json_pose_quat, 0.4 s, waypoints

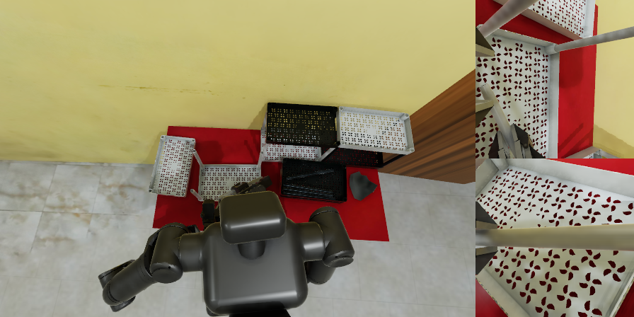R 252 35 77, 26 41 -87, -85 -34 -41, 17. L 192 139 145, 73 -6 -68, -8 -100 0, 46. Camera 25 26 1290, 31 -2 -95, -9 -100 -1
{"right": {"position": [0.252, 0.035, 0.077], "rotation": [0.251, -0.817, 0.519, -0.002], "gripper": 0.017}, "left": {"position": [0.192, 0.139, 0.145], "rotation": [0.015, 0.914, -0.039, 0.402], "gripper": 0.046}}

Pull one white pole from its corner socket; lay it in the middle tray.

{"right": {"position": [0.260, 0.057, 0.070], "rotation": [0.216, -0.771, 0.597, 0.050], "gripper": 0.000}, "left": {"position": [0.192, 0.156, 0.147], "rotation": [0.020, 0.894, -0.038, 0.446]}}
